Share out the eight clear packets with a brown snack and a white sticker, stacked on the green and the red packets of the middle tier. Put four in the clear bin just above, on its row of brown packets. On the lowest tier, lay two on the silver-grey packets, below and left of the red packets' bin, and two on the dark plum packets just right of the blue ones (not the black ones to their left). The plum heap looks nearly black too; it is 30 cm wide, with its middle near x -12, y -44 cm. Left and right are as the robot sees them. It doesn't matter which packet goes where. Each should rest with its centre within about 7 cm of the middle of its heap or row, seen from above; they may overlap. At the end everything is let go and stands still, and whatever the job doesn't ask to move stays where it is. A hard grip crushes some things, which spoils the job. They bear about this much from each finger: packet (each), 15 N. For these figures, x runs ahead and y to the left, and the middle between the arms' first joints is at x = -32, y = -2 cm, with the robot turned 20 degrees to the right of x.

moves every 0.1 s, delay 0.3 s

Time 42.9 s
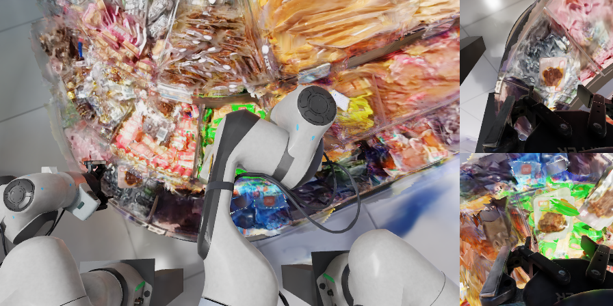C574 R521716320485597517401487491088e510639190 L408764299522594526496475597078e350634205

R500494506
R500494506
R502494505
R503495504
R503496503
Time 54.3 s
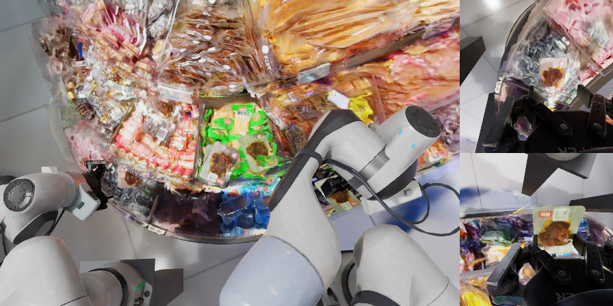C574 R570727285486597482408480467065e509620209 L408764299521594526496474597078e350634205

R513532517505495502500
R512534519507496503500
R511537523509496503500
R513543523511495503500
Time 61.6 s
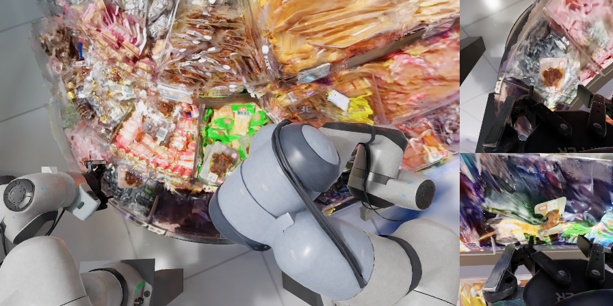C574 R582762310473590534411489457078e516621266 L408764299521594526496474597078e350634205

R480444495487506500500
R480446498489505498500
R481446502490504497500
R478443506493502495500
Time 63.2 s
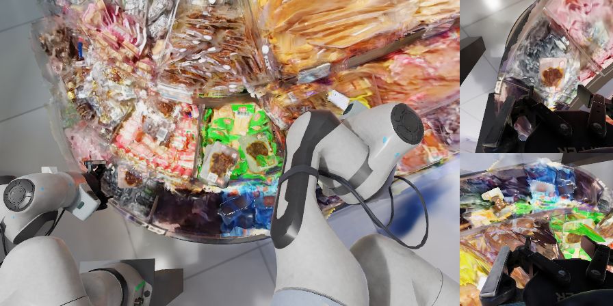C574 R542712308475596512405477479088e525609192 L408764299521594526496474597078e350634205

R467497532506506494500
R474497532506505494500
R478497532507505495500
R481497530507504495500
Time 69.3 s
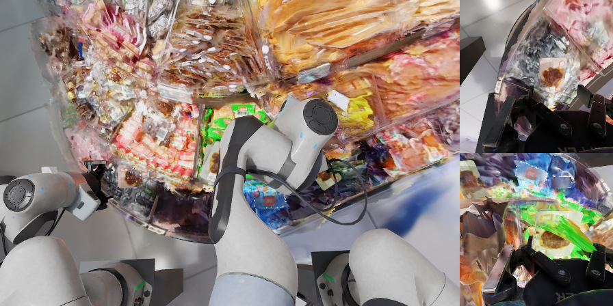C574 R519727314479597511409484463081e516615199 L408764299521594526496474597078e350634205

R494502507
R495501505
R496501503
R498500501
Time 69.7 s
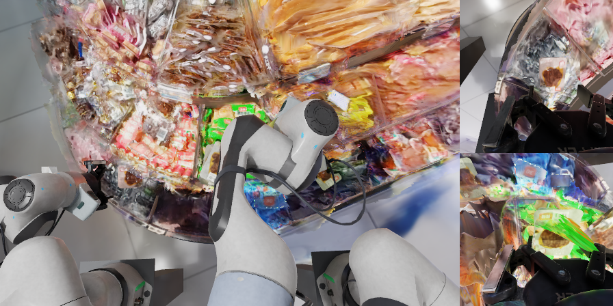C574 R518727315477597512409482463081e516615200 L408764299521594526496474597078e350634205

hold
hold
hold
hold
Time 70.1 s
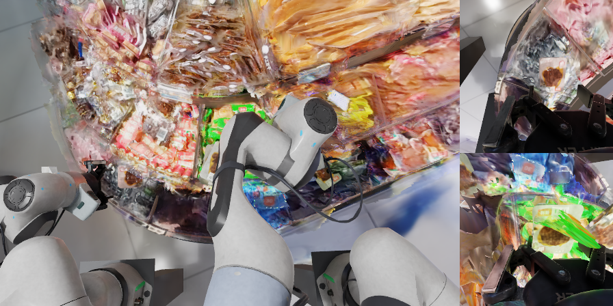C574 R517727316476596512409482463081e515615201 L408764299521594526496474597078e350634205

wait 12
R502500500
R502501499
R503503499
R502503499
R501503499
R500502499
R500502500
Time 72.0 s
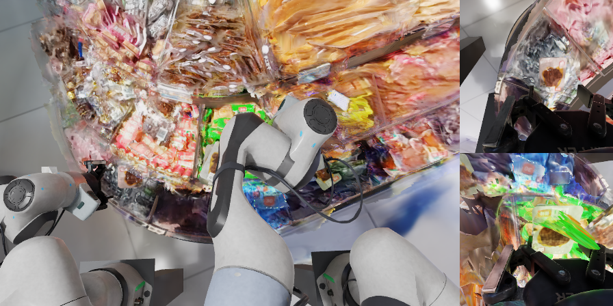C574 R518728316476596512409482464081e515615201 L408764299521594526496474597078e350634205

R499502500
hold
hold
hold
hold
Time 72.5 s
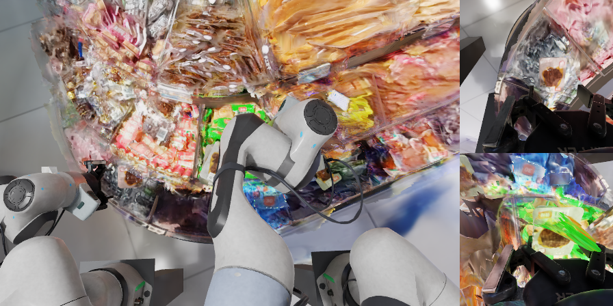C574 R517728315476596512409482464081e515615201 L408764299521594526496474597078e350634205

hold
R501500502501500500483
R501500501501500500483
R502500501501500500484
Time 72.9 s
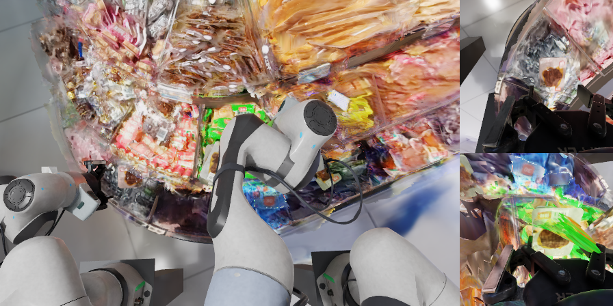C574 R517728315476596512409482463081e515615200 L408764299521594526496474597078e350634205

hold
hold
hold
hold
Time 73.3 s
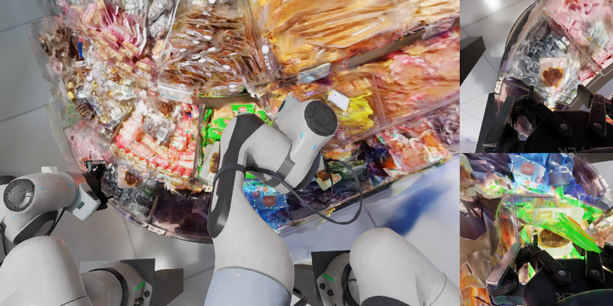C574 R517728316475596512409481463065e515615200 L408764299521594526496474597078e350634205

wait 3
R501496501
R501492500
R499481499
R498471499
R498474497
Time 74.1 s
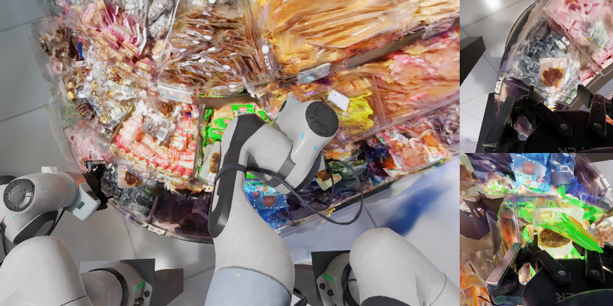C574 R518728316476596513409482463065e516615200 L408764299521594526496474597078e350634205

R498482495497500500500
R498491492496501499500
R500496492495501499500
R500497493495501499500
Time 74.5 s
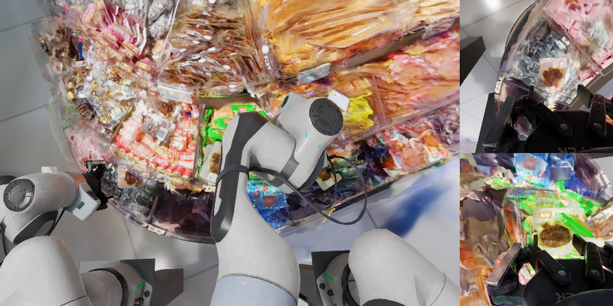C574 R518722318475595516409483462065e517614198 L408764299521594526496474597078e350634205

R500497493495501499500
R499497495496501499500
R498497498
R497498499
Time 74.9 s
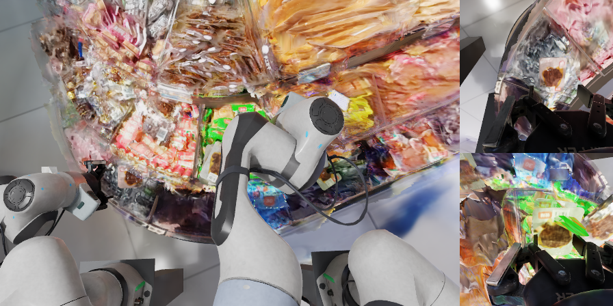C574 R518722316475596514409482463065e518614197 L408764299521594526496474597078e350634205

R497498501
R497499501
R498499502
R499500502
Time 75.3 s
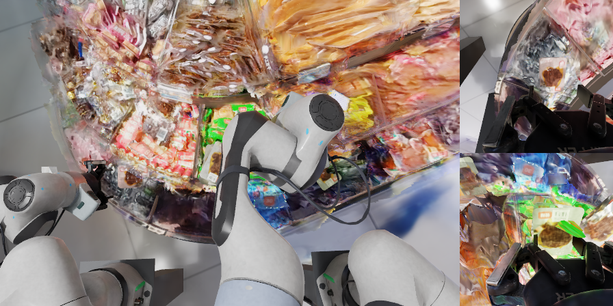C574 R518721315476596512409482464065e518614197 L408764299521594526496474597078e350634205

hold
hold
hold
R505489488498501499500
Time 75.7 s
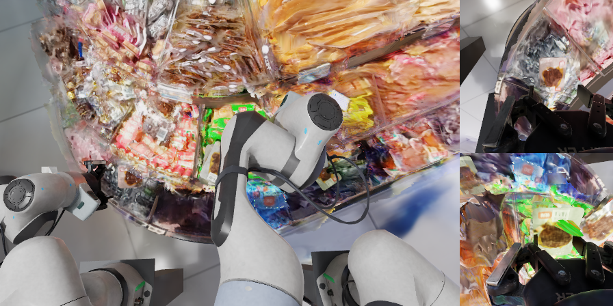C574 R517721315476596512409482463065e519613196 L408764299521594526496474597078e350634205

R509477475496501497500
R518465459493502495500
R526459447491502494500
R535468447491502494500
R540479453492502495500
R543490461493502496500
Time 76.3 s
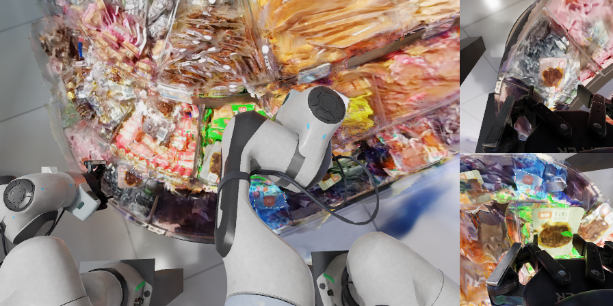C574 R521712308481598504407483466065e523613191 L408764299521594526496474597078e350634205

R535497473495501497500
R537505479494501498500e496512493
R539511481493500498500e491507502
R545515481492500498500
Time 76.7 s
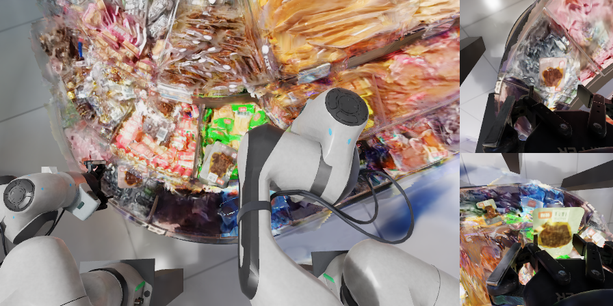C574 R531705295485599496406485469065e530614181 L408764299521594526496474597078e350634205

R538513486494499499500
R537518490495498500500
R536524491495497500500
R539530490494497500500
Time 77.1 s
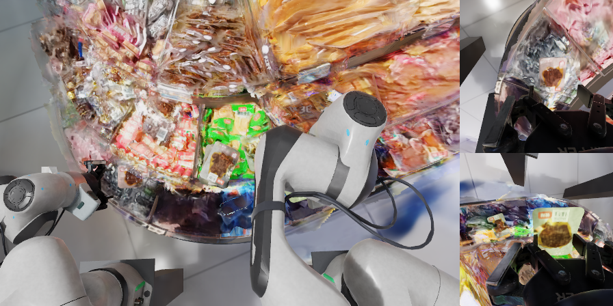C574 R541708289488599489405486473065e528616181 L408764299521594526496474597078e350634205

R532528492494497500500e484488531
R531533494494497500500e483483539
R529537497495496501500
R530543498496496502500
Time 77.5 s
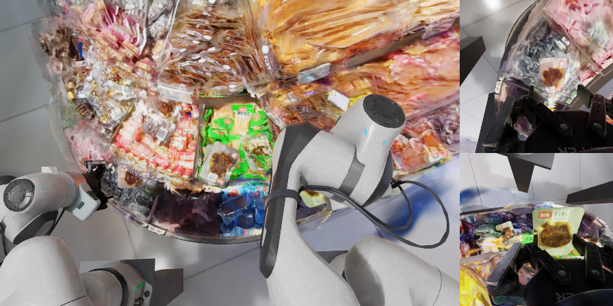C574 R551713287490598485405486473065e524615186 L408764299521594526496474597078e350634205

R521538499497497503500
R518540499498497505500
R516543500500497505500
R518547501501496505500e494477561
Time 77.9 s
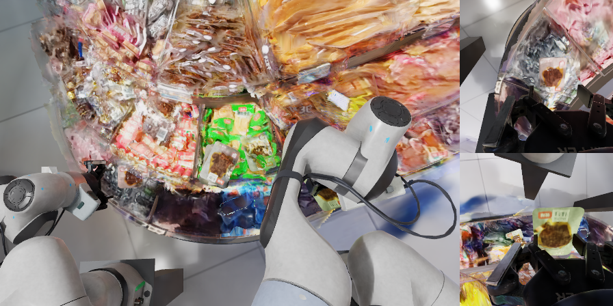C574 R562721286495598479405489472065e519613197 L408764299521594526496474597078e350634205

R514540499501497505500e495483552
R515541500502497505500
R516542504505496505500
R514542506506495504500
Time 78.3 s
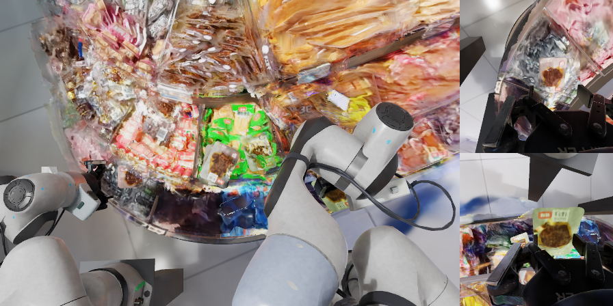C574 R569731286495597478405489471065e516610210 L408764299521594526496474597078e350634205

R513545507507495504500
R511546511509495505500
R506538511509495505500
R506537514511495505500e497509550
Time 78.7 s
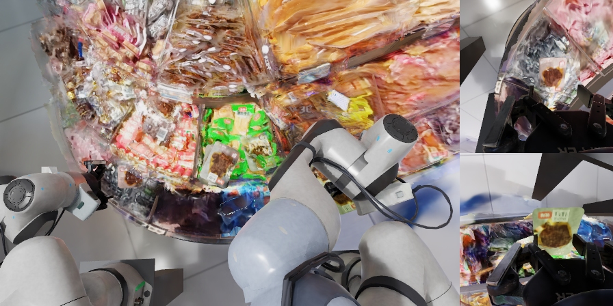C574 R576742286496598482406490468065e513610225 L408764299521594526496474597078e350634205

R505537519514494505500e494516545
R505539524518493504500
R509541526520493503500
R509541531521493502500
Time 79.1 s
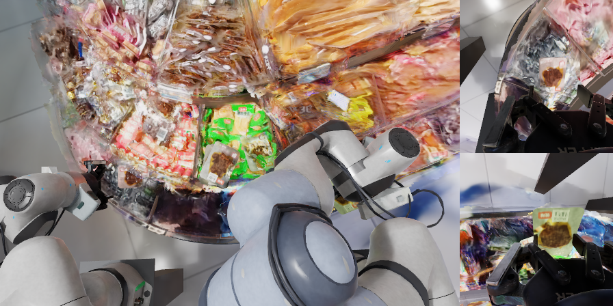C574 R579753290492599491408489464065e511614240 L408764299521594526496474597078e350634205

R509541534522493502500
R506531527517494501500
R503529527517494501500
R500526528517494502500
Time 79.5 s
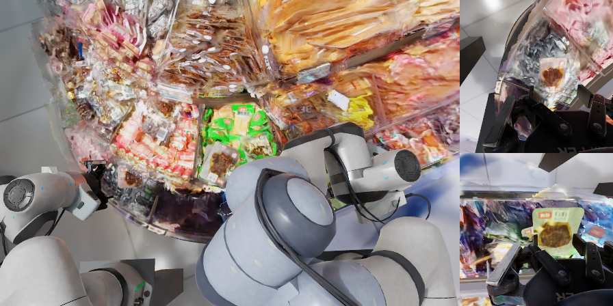C574 R579764298486599510410492457065e508622251 L408764299521594526496474597078e350634205

R496524527517494502500
R499518519513496501500
R499515517511497501500
R498512516511497501500e502512515
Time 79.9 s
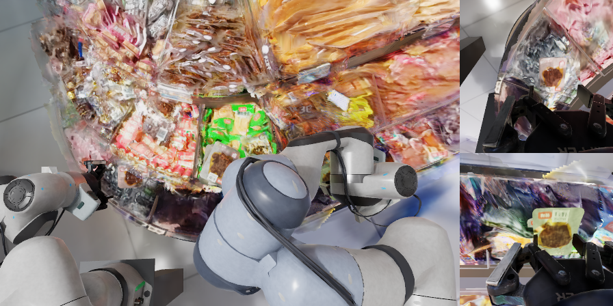C574 R579771306482595525412496452065e505632257 L408764299521594526496474597078e350634205

R496510516511497502500e504507516
R497509513510498501500
R497508512509498501500
R498507511508499501500
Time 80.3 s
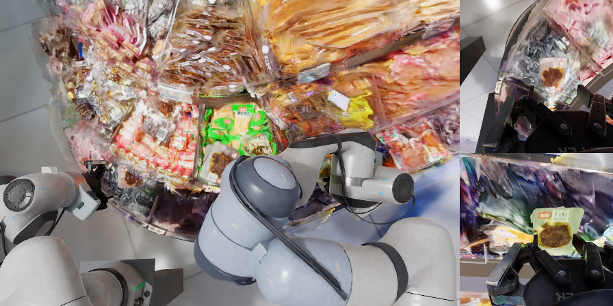C574 R578776311480593532414499449065e505638260 L408764299521594526496474597078e350634205

R497506510508498501500e507500515
R498506509508498501500e508498516
R498505508507499500500
R499503507506500500500
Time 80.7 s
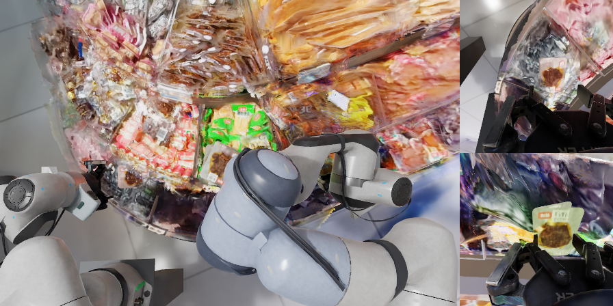C574 R578778314478591536415500448065e506640264 L408764299521594526496474597078e350634205

R498501505505500500500
R498500503505500500500
R498499501505500500500
R498499501504500499500
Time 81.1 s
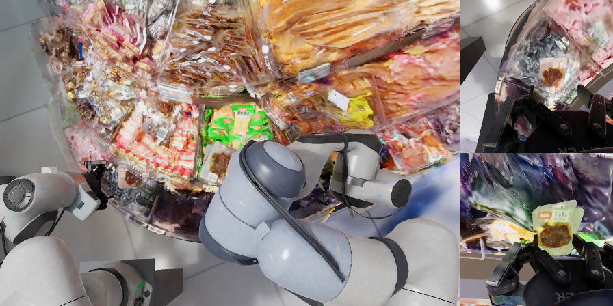C574 R578779315477589538415501447065e507641267 L408764299521594526496474597078e350634205

R499499500504500499500
R499499500503500499500
hold
R501498499
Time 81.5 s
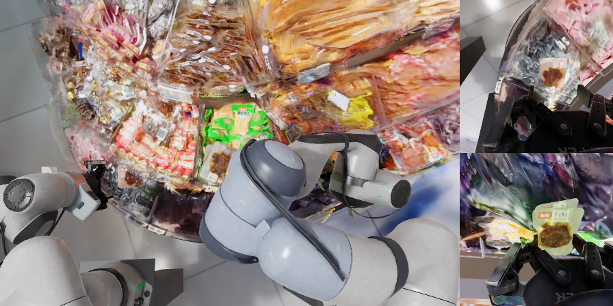C574 R577779316477589540415502447065e507641267 L408764299521594526496474597078e350634205

R501497499
R501497498
R500498498
R499498499
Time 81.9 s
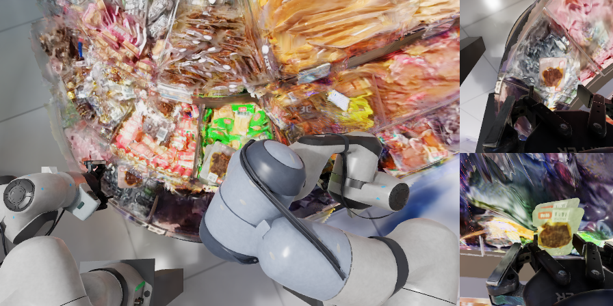C574 R577779316477588541415503447065e507641267 L408764299521594526496474597078e350634205

R498498499
R498498499
R497498500
R497498500
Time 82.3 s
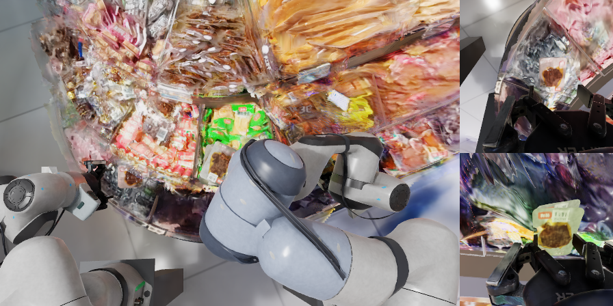C574 R578779316478588541415503447065e507641267 L408764299521594526496474597078e350634205

R498498500
hold
hold
hold
hold
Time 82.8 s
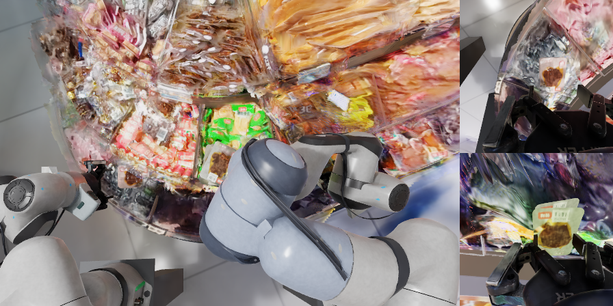C574 R577779316477588542415503447065e508640267 L408764299521594526496474597078e350634205

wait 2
R500500500500500500514
R500500500500500500514
R500500500500500500513
hold
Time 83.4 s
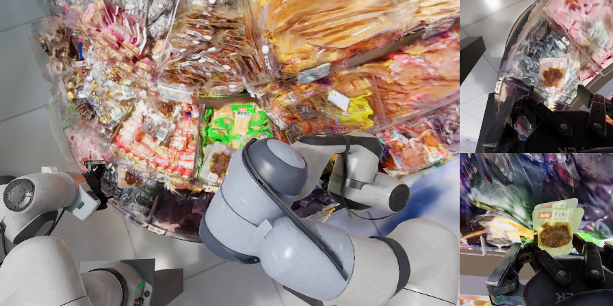C574 R577779316477588542415503447065e508639267 L408764299521594526496474597078e350634205

hold
hold
hold
hold
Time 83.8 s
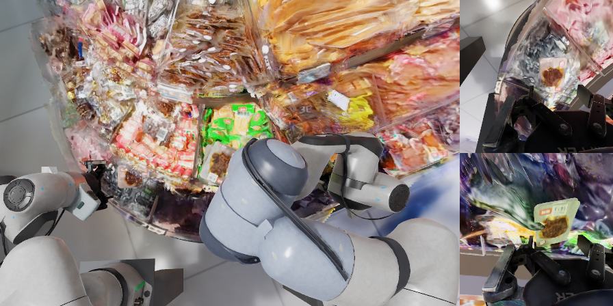C574 R577779316477588542415503447079e508639267 L408764299521594526496474597078e350634205

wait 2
R507487492498499505500
R514474483497498509500
R517454477492499512500
R518439474488501513500
R509429478485505511500
R496424483484508508500
R481423488483508505510
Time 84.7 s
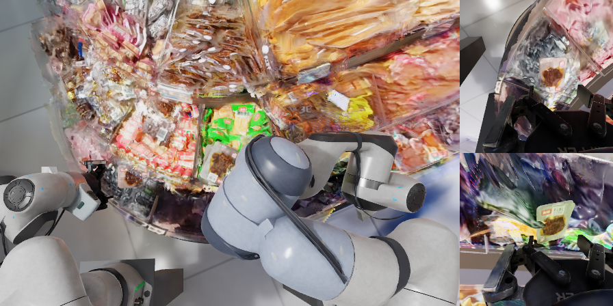C574 R583769311471589536417495445079e509635267 L408764299521594526496474597078e350634205

R470425489483507502510
R464428491484505498509
R463431493486504495500
R460434496489503493500
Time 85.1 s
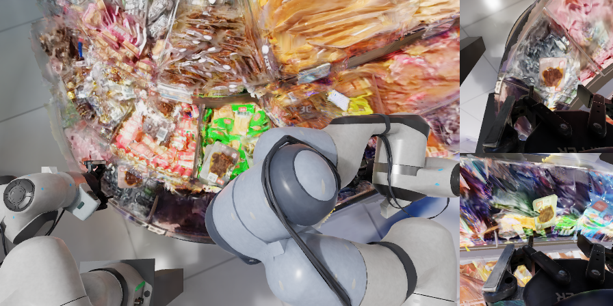C574 R583746308467591525413481454088e512621256 L408764299521594526496474597078e350634205

R460436499491502492500
R458439503495502491500
R456441506498501490500
R457451508500501491500
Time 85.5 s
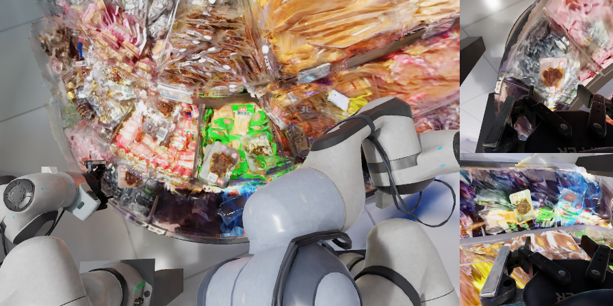C574 R569727306466593514412474460088e511613226 L408764299521594526496474597078e350634205

R460459510501500491500
R462466512501500491500
R474474511501501491500
R472480514501501492500
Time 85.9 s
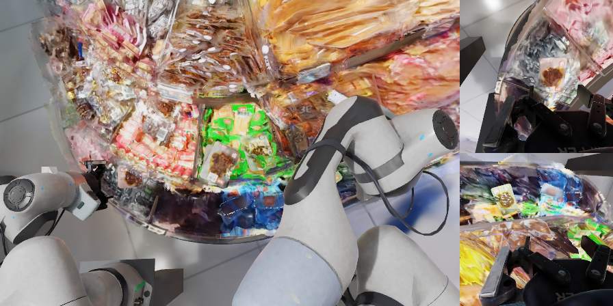C574 R553714306468594512411474461088e513617203 L408764299521594526496474597078e350634205

R467484515501502493500
R459488516500502494500
R465490515501501494500
R463498517501501494500
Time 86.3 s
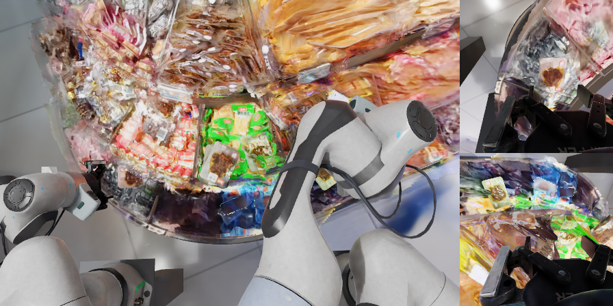C574 R544709308470594512411476462088e514623193 L408764299521594526496474597078e350634205

R462504519502502495500
R461508520502502495500
R466507521503502494500
R472508521503502494500
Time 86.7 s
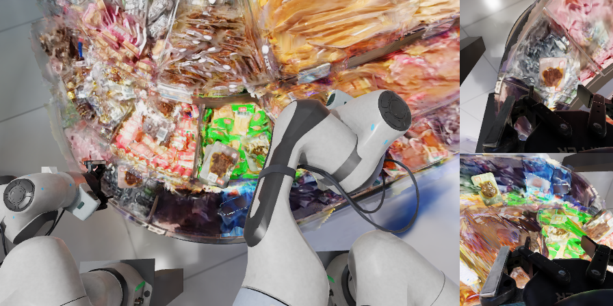C574 R534710310470595510410476463088e515624192 L408764299521594526496474597078e350634205

R477507521504502495500
R482507520504502496500
R485507520504502496500
R488505519503502496500
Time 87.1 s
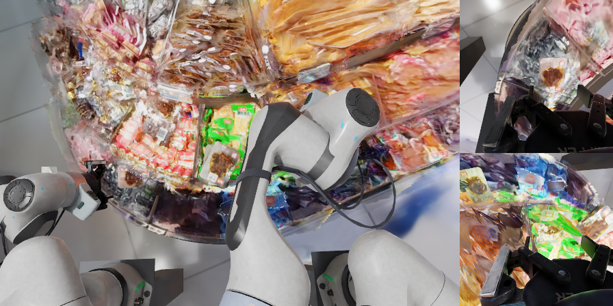C574 R525714312472595509410477463088e514626192 L408764299521594526496474597078e350634205

R489504518503502496500
R488503518503501496500
R488503518503501496500
R488503518503501496500
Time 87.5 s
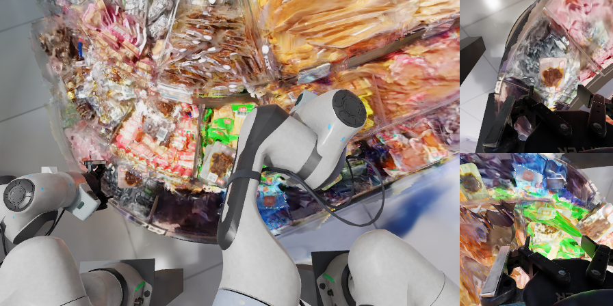C574 R522717313472596509410477463088e513627193 L408764299521594526496474597078e350634205

R490502517503502496500
R492500516504502496500
R493499515504502496500
R494498515504502497500e494512501
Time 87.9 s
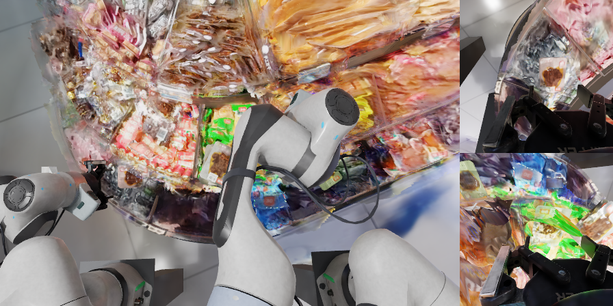C574 R520718314473596509410478463088e512628194 L408764299521594526496474597078e350634205

R494498514503502497500e494512501
R494497514503501497500
R495498512503501497500
R498499510502501497500
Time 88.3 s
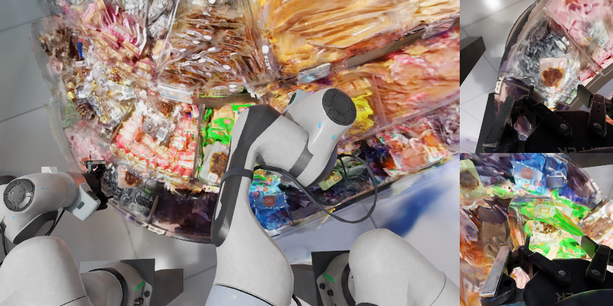C574 R520718315473596510410478463088e511628194 L408764299521594526496474597078e350634205

R501500506
R502500503
R502500500
hold
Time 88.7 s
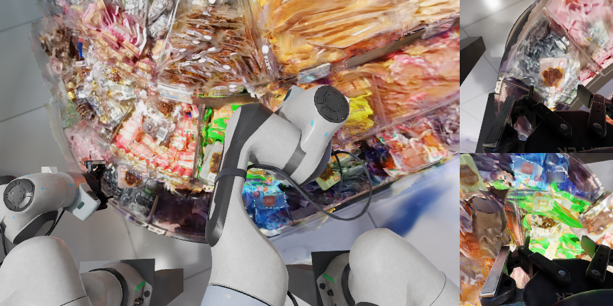C574 R518718318475596512409481464088e511630194 L408764299521594526496474597078e350634205

R499499497
R499499497
R499499496
R499499497
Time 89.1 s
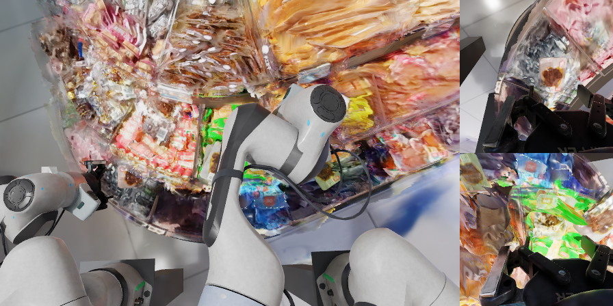C574 R519718319477596513408483464088e510632194 L408764299521594526496474597078e350634205

R499499497
R500499498
R500499498
hold
hold
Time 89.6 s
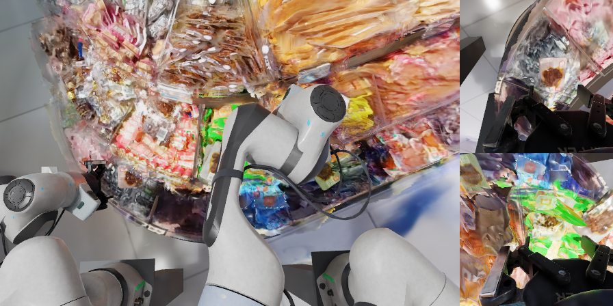C574 R519718318477596512408483464088e510632194 L408764299521594526496474597078e350634205

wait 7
R501507490500504500493
R503513482501508500493
R504513482501508499494
R506516480501508497500
R507515483502509496500
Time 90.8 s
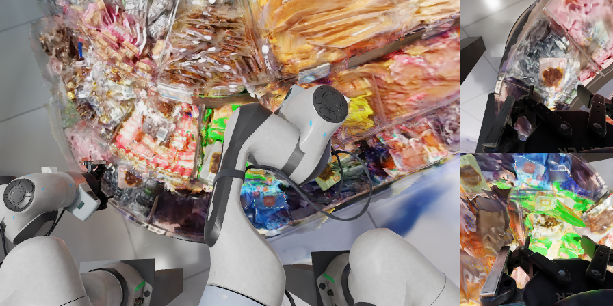C574 R519718317475596512408480466081e511632192 L408764299521594526496474597078e350634205

R508515487502509496500
R508513492503508496500
R507512497503505497500
R505512502503503497500
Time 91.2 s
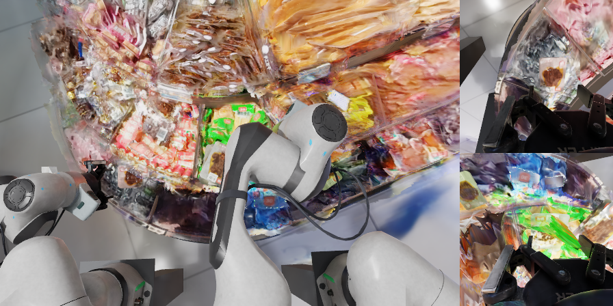C574 R519723310476596513406480474081e515633186 L408764299521594526496474597078e350634205

R505512505503502497500
R504512506503502497500
R504511506503502497500
R504511506503502497500
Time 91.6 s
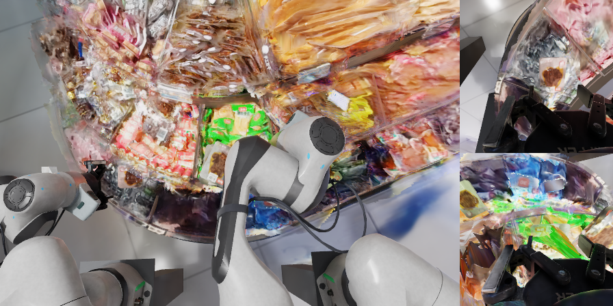C574 R520726307477596514405480477081e517633183 L408764299521594526496474597078e350634205

R504510506502502497500
R504508507502501497500e496505502
R504506507502501497500
R504504508502501497500
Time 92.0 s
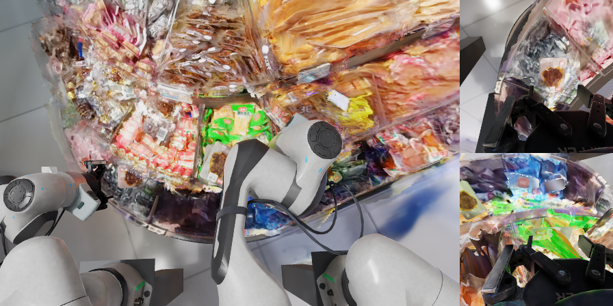C574 R519728307477596514405481477081e516634182 L408764299521594526496474597078e350634205

R504504508502501497500
R503504508502501497500
R503504508502501497500
R502504507502501498500
R500503506
